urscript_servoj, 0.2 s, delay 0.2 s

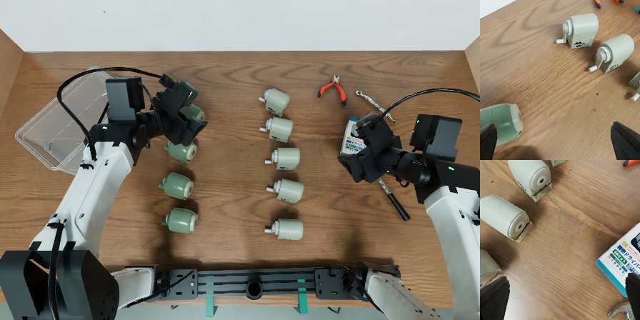R joints -11 71 52 -42 -26 -37, 304 -239 184, 54 34 -77, 53 -85 0, 80. L joints -1 88 63 -25 34 30, 396 155 210, 55 -55 -62, -70 -72 2, 80. Camera 57 31 795, 35 1 -94, 0 -100 -1
servoj([-0.1973, 1.2346, 0.9154, -0.7300, -0.4514, -0.6463]) # right
rq_move(35) # right
servoj([-0.0244, 1.5285, 1.1070, -0.4351, 0.5925, 0.5253]) # left
rq_move(35) # left

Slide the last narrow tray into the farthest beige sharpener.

servoj([-0.1967, 1.2543, 0.9201, -0.7262, -0.4390, -0.6307]) # right
servoj([0.3299, 1.2767, 0.9420, -0.6643, 0.6719, 0.7939]) # left
rq_move(33) # left
